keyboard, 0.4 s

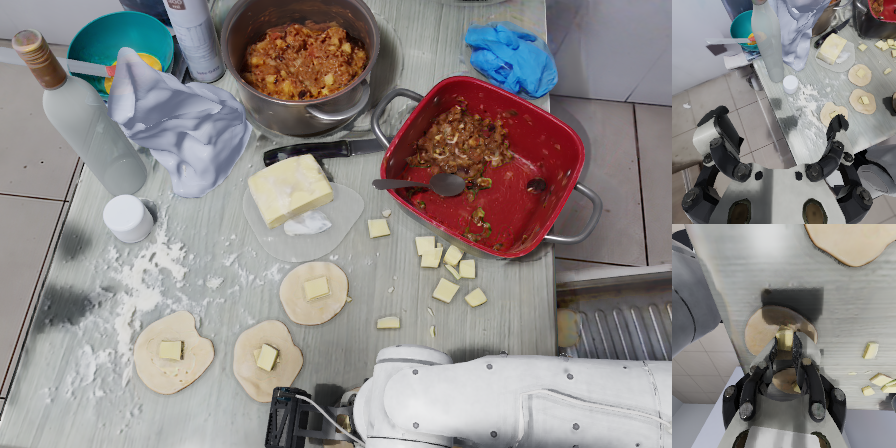R 30 789 57, -18 98 2, 11 0 99, 21. L -410 555 215, 39 58 71, 86 3 -50, 120. Camera 815, 0 92 39, 100 0 0

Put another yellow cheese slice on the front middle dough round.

R> z12
